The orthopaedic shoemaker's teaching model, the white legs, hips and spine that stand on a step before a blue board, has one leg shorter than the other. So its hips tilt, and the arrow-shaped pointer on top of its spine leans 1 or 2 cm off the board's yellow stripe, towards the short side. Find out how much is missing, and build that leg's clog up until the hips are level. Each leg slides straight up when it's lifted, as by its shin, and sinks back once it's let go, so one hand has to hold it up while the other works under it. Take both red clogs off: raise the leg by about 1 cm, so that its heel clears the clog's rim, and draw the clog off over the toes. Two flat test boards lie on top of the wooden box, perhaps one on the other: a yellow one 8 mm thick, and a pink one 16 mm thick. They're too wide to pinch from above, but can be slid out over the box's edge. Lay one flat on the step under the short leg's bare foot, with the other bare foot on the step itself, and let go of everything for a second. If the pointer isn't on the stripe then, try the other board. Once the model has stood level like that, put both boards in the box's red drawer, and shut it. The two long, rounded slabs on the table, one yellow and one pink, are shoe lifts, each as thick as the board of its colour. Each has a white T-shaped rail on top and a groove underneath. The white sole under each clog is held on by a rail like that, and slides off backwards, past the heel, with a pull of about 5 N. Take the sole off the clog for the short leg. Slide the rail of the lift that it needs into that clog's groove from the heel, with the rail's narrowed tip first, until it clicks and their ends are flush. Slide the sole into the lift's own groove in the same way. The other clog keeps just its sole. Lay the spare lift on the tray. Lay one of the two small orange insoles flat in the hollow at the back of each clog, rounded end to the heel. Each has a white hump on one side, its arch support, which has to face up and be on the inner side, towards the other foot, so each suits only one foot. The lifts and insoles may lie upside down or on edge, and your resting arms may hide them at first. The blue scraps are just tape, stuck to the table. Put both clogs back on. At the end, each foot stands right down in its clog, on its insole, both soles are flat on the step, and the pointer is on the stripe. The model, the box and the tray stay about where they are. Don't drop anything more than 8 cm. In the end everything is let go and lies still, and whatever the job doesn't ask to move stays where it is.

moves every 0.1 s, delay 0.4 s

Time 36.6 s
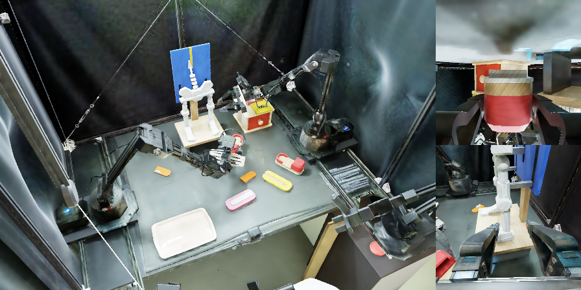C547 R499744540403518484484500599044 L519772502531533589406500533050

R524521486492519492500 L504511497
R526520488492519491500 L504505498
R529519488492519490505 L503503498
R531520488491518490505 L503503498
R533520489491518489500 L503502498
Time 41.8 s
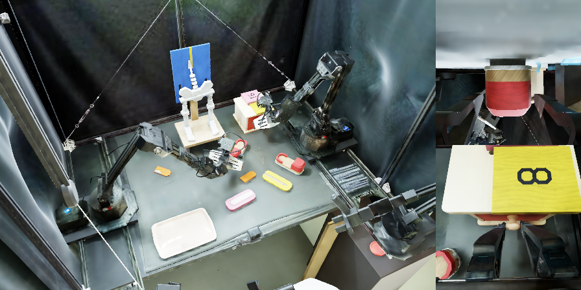C547 R552778548475571566593498537023 L521775501543533584411499545061

R515500467 L499490500
R513500473 L498490501
R510499478 L499491500
R508499482 L499493500
R507499484 L499497500
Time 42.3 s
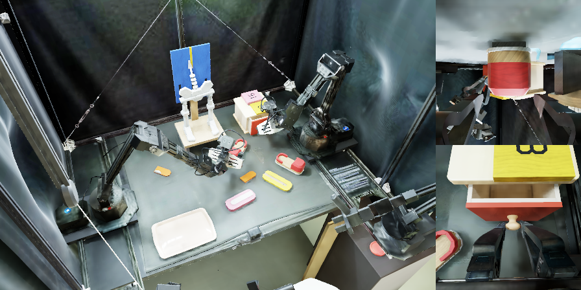C547 R556778537475570566593498537023 L521771499543533584411499545061

R506499487
R505499489
R504499492
R504499493
R503499493
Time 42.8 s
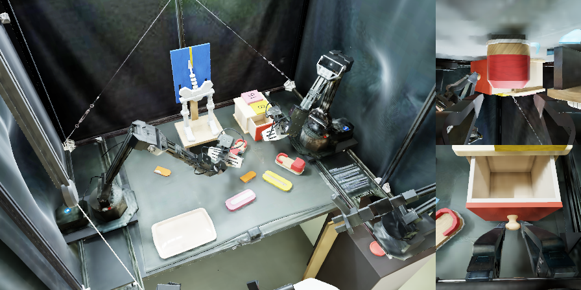C547 R560778529475571566593498538023 L520769499543532584411500545061

R503499492
R503499494
R502499497
R501499498
hold
